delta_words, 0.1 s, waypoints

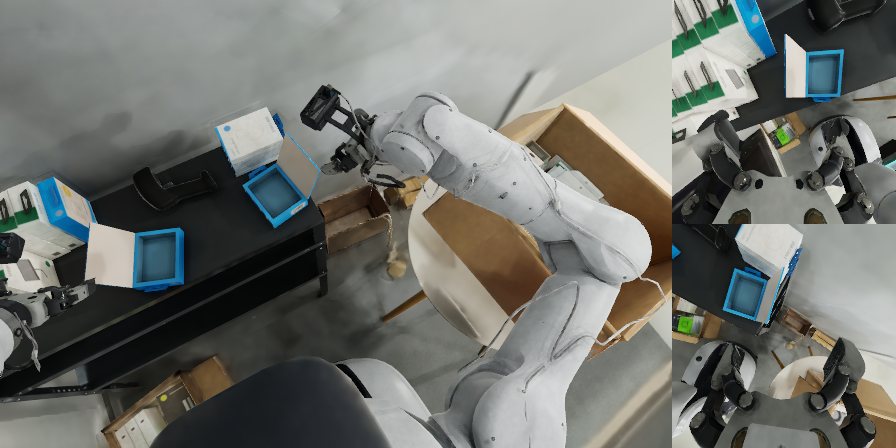R 10 651 411, -47 78 42, 55 -12 83, 120. L -485 650 129, -17 81 56, 98 12 13, 119. Camera 862, 0 94 35, 100 0 0

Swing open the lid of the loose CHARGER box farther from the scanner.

done
